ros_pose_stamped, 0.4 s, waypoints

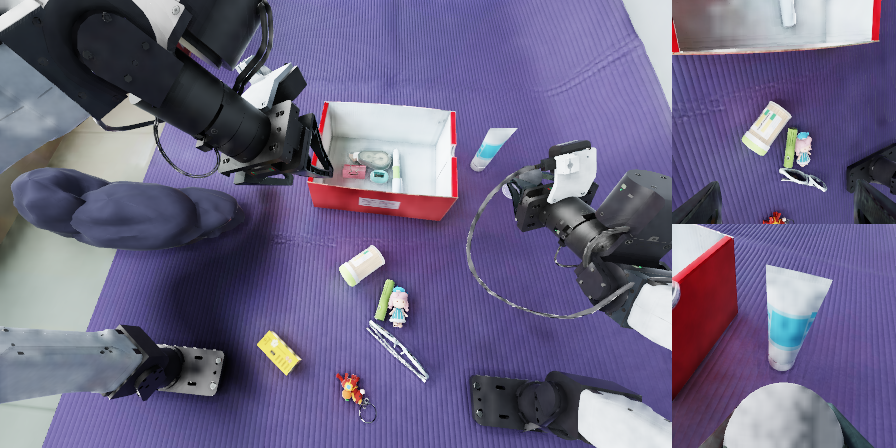R 356 -292 116, 88 21 -43, 29 -95 12, 37. L 262 67 245, 11 -51 -85, -10 -86 50, 65. Camera 56 -5 560, 40 7 -92, 9 -100 -4
right_pose: {position: {x: 0.3555, y: -0.2923, z: 0.1159}, orientation: {x: -0.832, y: -0.158, z: -0.531, w: 0.027}}
right_gripper: {position: 0.0367}
left_pose: {position: {x: 0.2622, y: 0.0671, z: 0.2454}, orientation: {x: 0.962, y: -0.035, z: 0.068, w: 0.261}}
left_gripper: {position: 0.0653}

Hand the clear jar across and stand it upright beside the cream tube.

right_pose: {position: {x: 0.4147, y: -0.3237, z: 0.0742}, orientation: {x: -0.867, y: -0.078, z: -0.490, w: 0.041}}
right_gripper: {position: 0.0000}
left_pose: {position: {x: 0.2503, y: 0.1834, z: 0.2576}, orientation: {x: 0.935, y: -0.135, z: 0.317, w: 0.086}}
left_gripper: {position: 0.0664}
